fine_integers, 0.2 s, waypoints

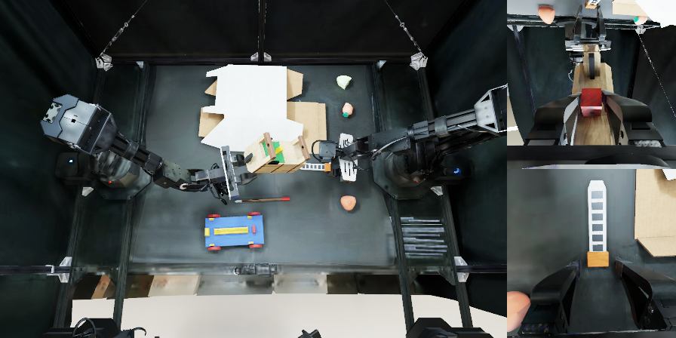R 10 -230 15, 2 37 -93, 100 -5 0, 43. L -37 6 167, 21 -97 -8, 98 21 0, 22. Camera -315 26 1022, 30 0 -95, 0 -100 0
952,-22966,1519,-20674,-19660,-3914,4341,-3737,633,16694,10952,13661,-10203,2245

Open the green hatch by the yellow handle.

1205,-23618,2039,-20787,-19756,-3878,4365,-3733,632,16696,10945,13664,-10202,0
